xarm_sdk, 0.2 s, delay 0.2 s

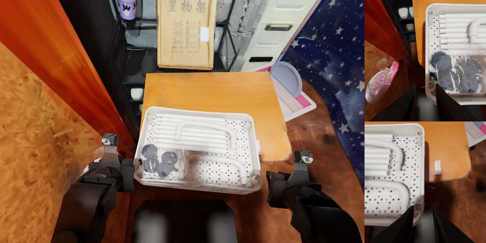R 310 -233 195, 64 -7 -76, -9 -100 1, 29. L 348 179 196, 64 -5 -77, -9 -100 -1, 29. Base. Camera 216 24 649, 50 -1 -86, 0 -100 1
right.set_servo_cartesian([309.9, -233.4, 194.6, 178.9, -40.1, -4.3])
right.set_gripper_position(248)
left.set_servo_cartesian([348.0, 178.6, 195.5, -179.3, -40.0, -5.6])
left.set_gripper_position(247)
base.move(0.0, 0.0, 0.0)

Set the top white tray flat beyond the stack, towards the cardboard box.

right.set_servo_cartesian([310.0, -233.7, 194.6, 178.8, -40.1, -4.1])
right.set_gripper_position(247)
left.set_servo_cartesian([348.0, 178.6, 195.5, -179.2, -40.0, -5.7])
left.set_gripper_position(252)
base.move(19.7, 0.8, -0.1)
